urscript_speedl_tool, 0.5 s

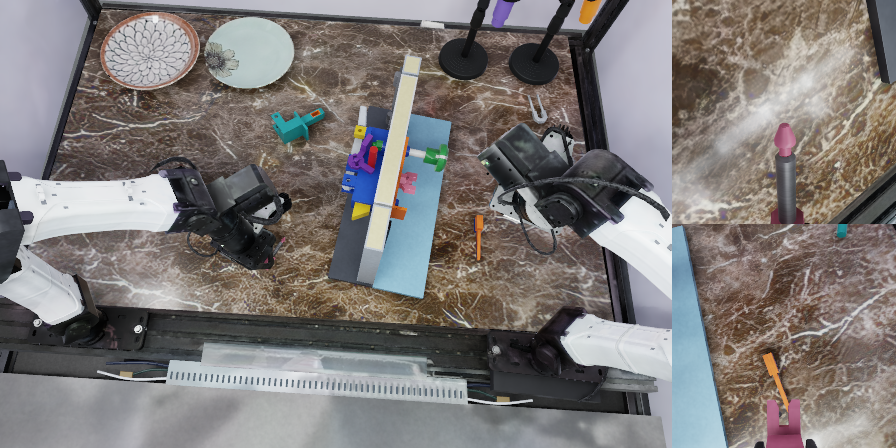R 301 709 344, 19 86 47, 91 2 -42, 15. L -108 866 289, 36 92 -12, 77 -37 -52, 12. Camera 926, 2 92 39, 100 -2 0

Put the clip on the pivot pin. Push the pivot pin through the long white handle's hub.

speedl(in_tool([0.044, -0.088, -0.088, 0.10, 0.01, -0.11]), a=5) # right
rq_move(255) # right
speedl(in_tool([0.046, 0.012, 0.002, -0.29, 0.28, 0.21]), a=5) # left
rq_move(254) # left
